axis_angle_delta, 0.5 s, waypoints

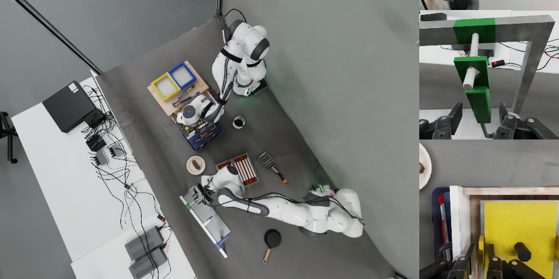R 499 -381 179, 0 -3 -100, 14 -99 3, 18. L 716 43 220, 76 15 -63, 17 -99 -3, 50. Camera 563 -58 1479, -8 -15 -99, -86 50 0

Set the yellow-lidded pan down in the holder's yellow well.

right position: -0.1 0.0 -0.2; rotation: 0.21 -0.97 -0.15 0.2; gripper: 0.0
left position: -2.0 -0.3 1.6; rotation: 0.18 -0.61 -0.77 0.1; gripper: 5.0
